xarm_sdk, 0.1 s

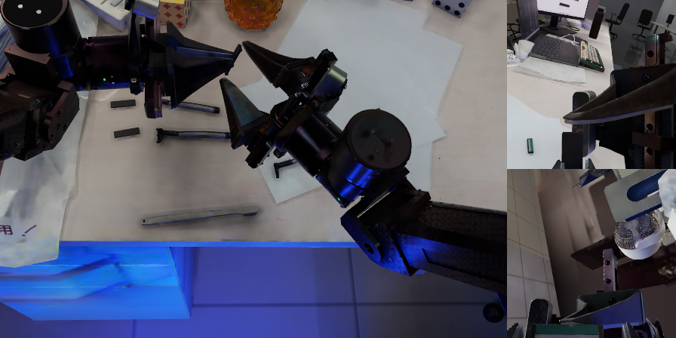R 358 -14 228, 74 67 10, -26 42 -87, 52. L 366 5 229, 10 -99 -2, -96 -10 24, 10. Camera -1 -1 697, 44 -5 -89, -1 -100 5
right.set_servo_cartesian([357.7, -13.5, 227.7, -83.7, 28.9, -44.5])
right.set_gripper_position(505)
left.set_servo_cartesian([366.3, 5.0, 229.4, 94.9, -75.9, 1.1])
left.set_gripper_position(92)

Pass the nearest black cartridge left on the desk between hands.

right.set_servo_cartesian([358.8, -9.8, 229.5, -83.4, 29.0, -43.7])
right.set_gripper_position(519)
left.set_servo_cartesian([366.3, 5.2, 229.7, 94.9, -75.9, 1.1])
left.set_gripper_position(0)
